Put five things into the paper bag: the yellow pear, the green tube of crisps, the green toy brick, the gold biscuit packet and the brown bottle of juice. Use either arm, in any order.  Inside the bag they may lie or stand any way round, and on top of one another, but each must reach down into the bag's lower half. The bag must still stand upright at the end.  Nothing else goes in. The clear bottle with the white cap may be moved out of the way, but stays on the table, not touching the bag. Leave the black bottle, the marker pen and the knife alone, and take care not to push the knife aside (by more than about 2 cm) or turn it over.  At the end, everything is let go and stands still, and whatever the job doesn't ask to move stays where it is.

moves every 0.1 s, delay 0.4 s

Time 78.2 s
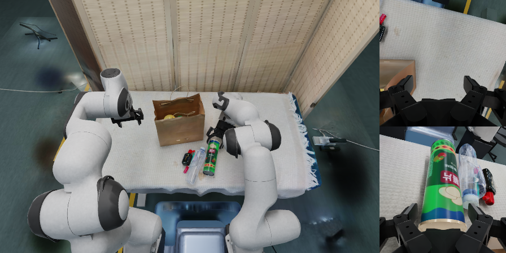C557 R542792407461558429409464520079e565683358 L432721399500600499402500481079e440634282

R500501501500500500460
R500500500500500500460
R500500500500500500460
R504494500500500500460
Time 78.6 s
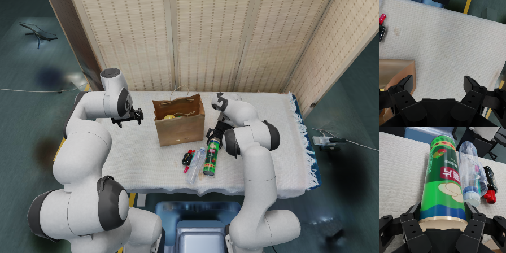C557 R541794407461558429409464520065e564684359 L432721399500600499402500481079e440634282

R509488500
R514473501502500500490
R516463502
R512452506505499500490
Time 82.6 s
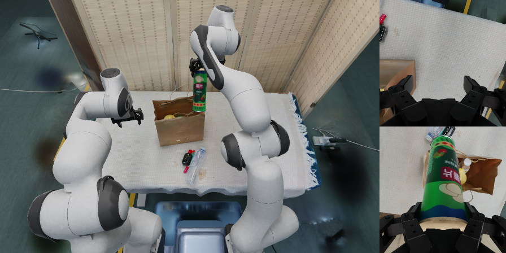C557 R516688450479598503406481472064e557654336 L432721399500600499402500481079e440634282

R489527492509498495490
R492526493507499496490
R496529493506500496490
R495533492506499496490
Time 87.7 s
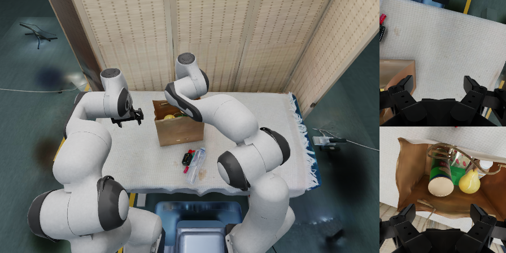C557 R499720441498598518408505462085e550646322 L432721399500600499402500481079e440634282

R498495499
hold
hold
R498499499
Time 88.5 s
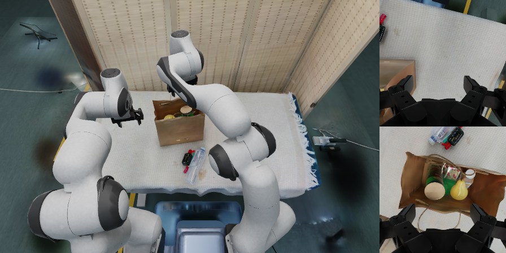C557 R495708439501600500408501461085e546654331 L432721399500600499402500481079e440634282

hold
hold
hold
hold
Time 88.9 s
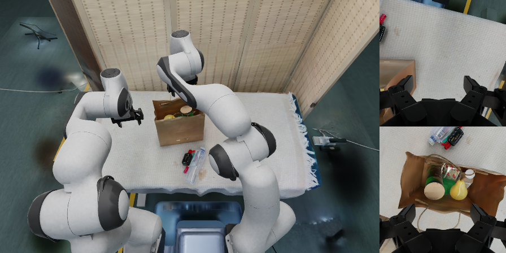C557 R495708439501600500408501461085e546654331 L432721399500600499402500481079e440634282

hold
hold
hold
hold
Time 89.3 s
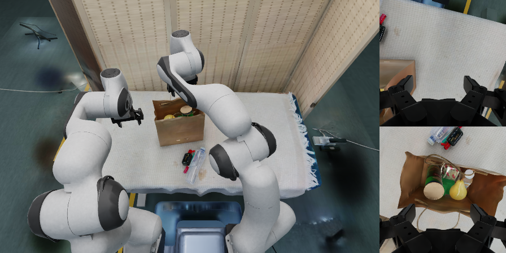C557 R495708439500600500408500461085e546654331 L432721399500600499402500481079e440634282

hold
hold
hold
hold
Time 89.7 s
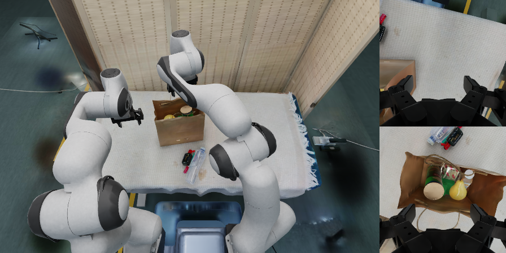C557 R495708439500600500408500461085e546654331 L432721399500600499402500481079e440634282

done
